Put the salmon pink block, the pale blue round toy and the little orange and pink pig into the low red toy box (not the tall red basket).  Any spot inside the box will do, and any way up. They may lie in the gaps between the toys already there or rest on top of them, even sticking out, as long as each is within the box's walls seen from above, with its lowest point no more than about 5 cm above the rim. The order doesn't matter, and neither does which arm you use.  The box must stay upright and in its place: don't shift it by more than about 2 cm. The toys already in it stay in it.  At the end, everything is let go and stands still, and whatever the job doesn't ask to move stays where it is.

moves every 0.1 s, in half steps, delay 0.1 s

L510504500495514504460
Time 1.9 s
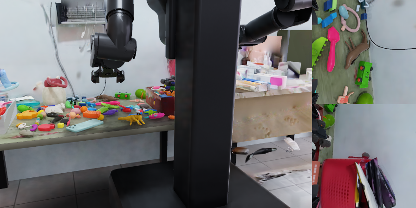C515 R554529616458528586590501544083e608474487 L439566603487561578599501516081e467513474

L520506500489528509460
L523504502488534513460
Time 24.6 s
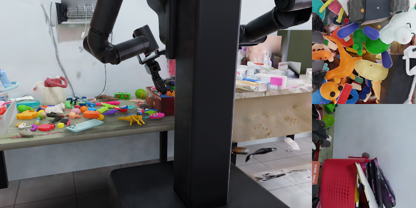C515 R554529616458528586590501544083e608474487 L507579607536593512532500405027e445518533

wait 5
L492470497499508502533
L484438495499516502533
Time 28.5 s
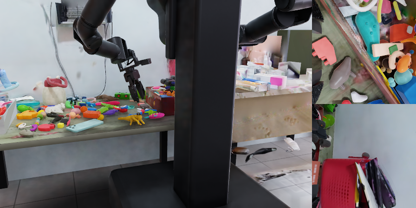C515 R554529616458528586590501544083e608474487 L479594619533594490470501405059e431504550

L506524495
L504520495
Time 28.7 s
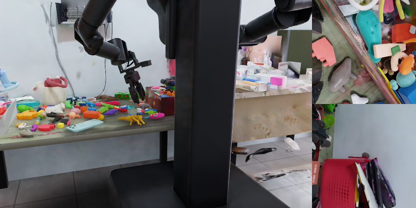C515 R554529616458528586590501544083e608474487 L479596619532594490470500405059e432505550

L502518497
L502518497
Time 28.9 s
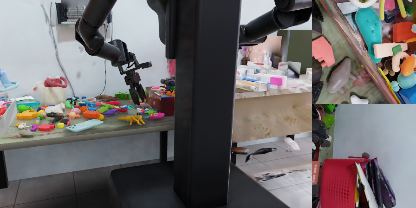C515 R554529616458528586590501544083e608474487 L480598619532594490470500405059e433505551

L505516496
L504516495
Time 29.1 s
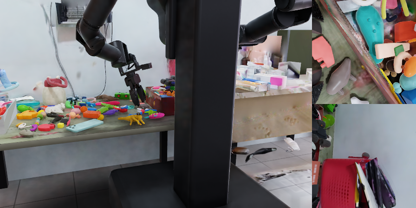C515 R554529616458528586590501544083e608474487 L480599619532594490470500405059e433505551

L502512497
L500506497
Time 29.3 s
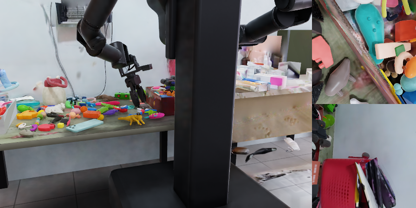C515 R554529616458528586590501544083e608474487 L480600619532594490470500405059e434505551

hold
hold
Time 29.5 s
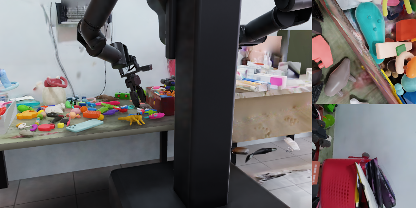C515 R554529616458528586590501544082e608474487 L480601619532594490470500405058e434506551

hold
L502502497500500500495
L504502498500500500495
L504502498500500500490
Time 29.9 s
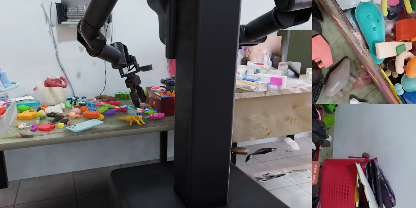C515 R554529616458528586590501544082e608474487 L480601619533594490470500405056e434506551

L501502498500500500490
L501502498500500500490
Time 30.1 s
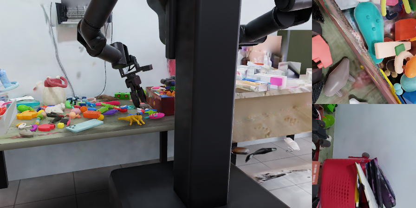C515 R554529616458528586590501544083e608474487 L481600619533594490469500405052e434506551

L500502497499500502490
L500502497499500502495
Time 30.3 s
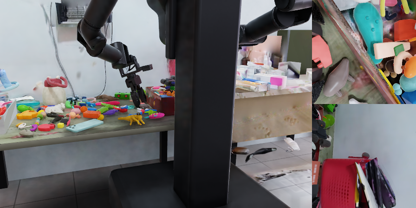C515 R554529616458528586590501544083e608474487 L481600619533594490469500405052e434506551

L500502497500500500495
L500502497500500500495
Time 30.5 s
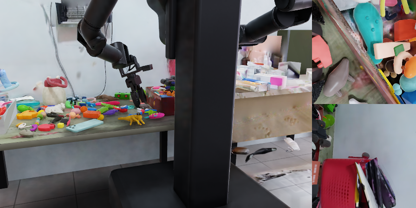C515 R554529616458528586590501544083e608474487 L481600619533594490469500405052e434506551

L500502497500500500505
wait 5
L491458499
L484416498
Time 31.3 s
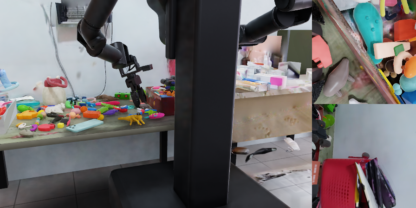C515 R554529616458528586590501544082e608474487 L480598617532594489469499405052e432505550

L485390507500494500500
L492388507501490498500
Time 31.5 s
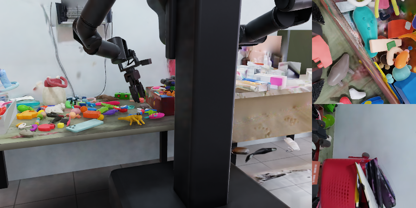C515 R554529616458528586590501544083e608474487 L478588617532594489471499404052e428503548

L510400503501492498500
L520414500503492500500
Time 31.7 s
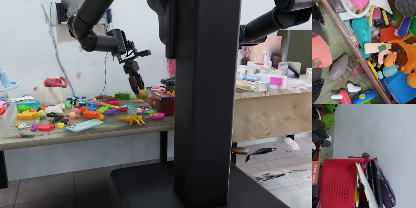C515 R554529616458528586590501544083e608474487 L479577617533594490474499403052e425502546

L546440499503488500500
L560462496500482500500
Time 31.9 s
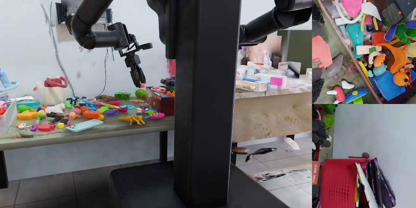C515 R554529616458528586590501544083e608474487 L482571618533594493479500402052e425502546

L574486490498484499500
L578496488501486498500
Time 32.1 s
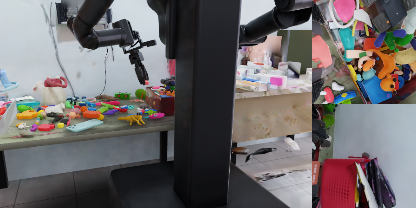C515 R554529616458528586590501544083e608474487 L489569617533594495485500401052e428504547

L573502489501486498500
L545500493498492499500
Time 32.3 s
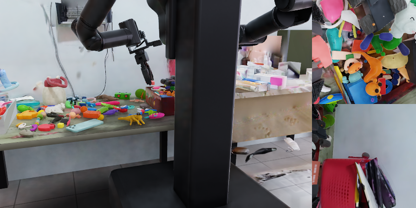C515 R554529616458528586590501544083e608474487 L497569616534594497491500400052e431506547

L534508495498494499500e515504511
L531514498500492500500
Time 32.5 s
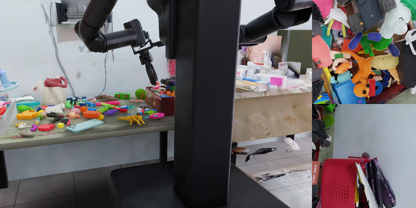C515 R554529616458528586590501544083e608474487 L500570615534594497493500400052e433507548

L535514496
L520506500
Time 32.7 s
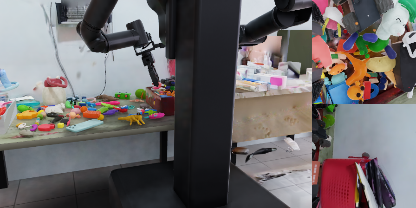C515 R554529616458528586590501544082e608474487 L503572615534594498494500400052e435508548

L507512500500496500500
L502516501
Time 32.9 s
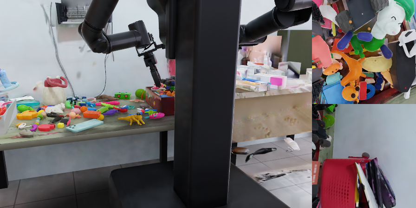C515 R554529616458528586590501544083e608474487 L504573615534594498495500400052e436509548

L503516500
L503514502
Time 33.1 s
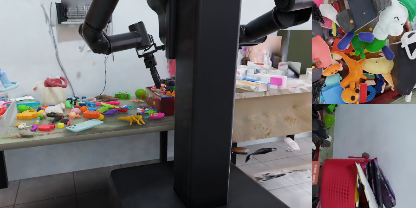C515 R554529616458528586590501544082e608474487 L504575615534594499496500400052e437509548

L504514501
L506514499
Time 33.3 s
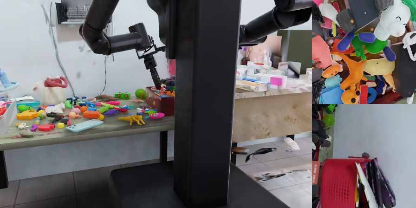C515 R554529616458528586590501544082e608474487 L504576615534594499496500400052e437509548

L506512499500498500500
L504508501
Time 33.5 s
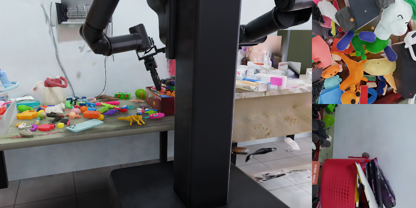C515 R554529616458528586590501544082e608474487 L505578615534594499496500400052e438510547

hold
hold
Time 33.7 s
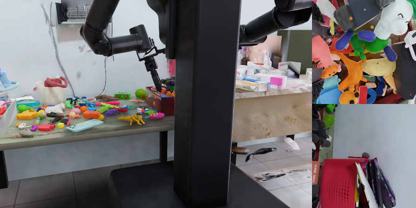C515 R554529616458528586590501544082e608474487 L505578614534594499497500400052e438510547

hold
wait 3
L500498500500500500514
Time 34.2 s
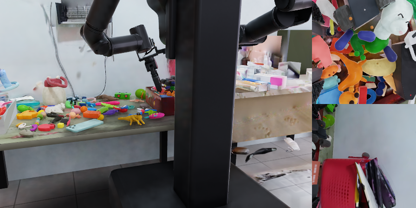C515 R554529616458528586590501544082e608474487 L505578615534594499497500400052e438510547

L499498502500500500513
L499498502500500500510
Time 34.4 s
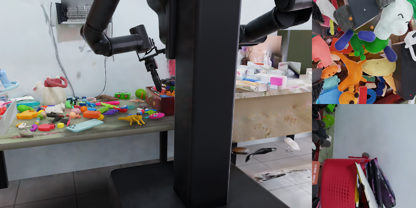C515 R554529616458528586590501544082e608474487 L505578615534594499497500400061e438510547

L500498500500500500505
hold
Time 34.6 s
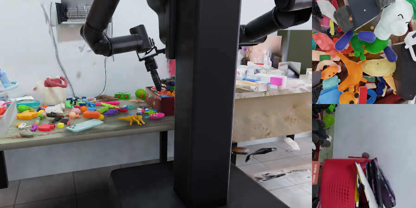C515 R554529616458528586590501544082e608474487 L505578615534594499497500400064e438510547

hold
hold
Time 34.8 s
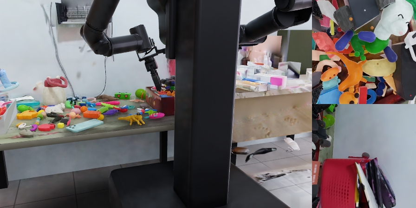C515 R554529616458528586590501544082e608474487 L505578615534594499497500400064e438510547

hold
hold
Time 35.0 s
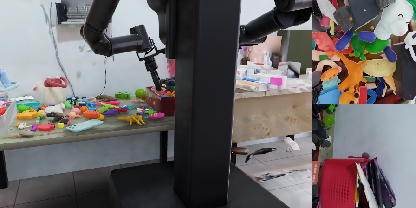C515 R554529616458528586590501544082e608474487 L505578615534594499497500400064e438510547

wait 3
L496464499
L491430499
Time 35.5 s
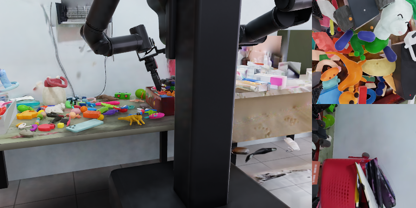C515 R554529616458528586590501544082e608474487 L505576614534594498497499400064e437509548

L474424498502500497500
L457438491503500492500
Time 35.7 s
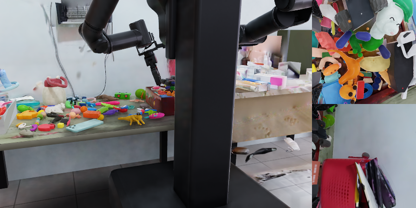C515 R554529616458528586590501544082e608474487 L504567614535594499496500400064e434508547

L454462489502498494500
L465480490504498495500
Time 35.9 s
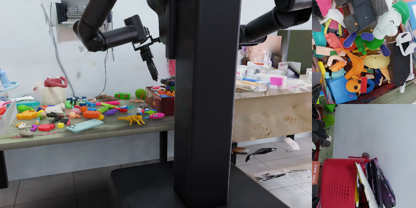C515 R554529616458528586590501544082e608474487 L498563613537593500497501400064e430507545

L477490488
L479492492501500496500e475488487
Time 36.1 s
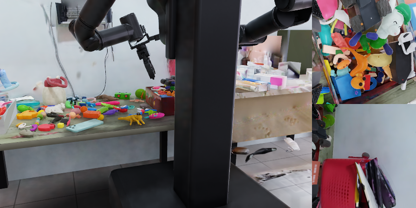C515 R554529616458528586590501544082e608474487 L496561612538592501498502400064e427506543

L485492494e477488491
L482492497
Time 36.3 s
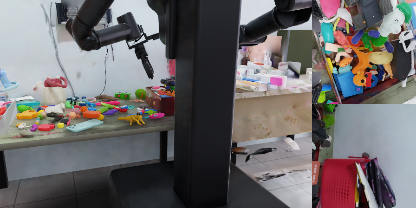C515 R554529616458528586590501544082e608474487 L494561611540592500498501400064e425505541

L487494498
L487494498501500498500
